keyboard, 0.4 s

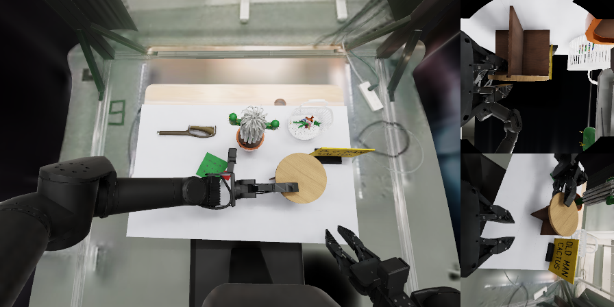R 294 638 -117, -20 77 61, 96 3 28, 34. L 164 601 13, 100 -4 3, -4 -100 3, 31. Camera 729, -3 98 19, 100 3 0

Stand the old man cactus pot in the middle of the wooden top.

L> a1 f2 i2 j2
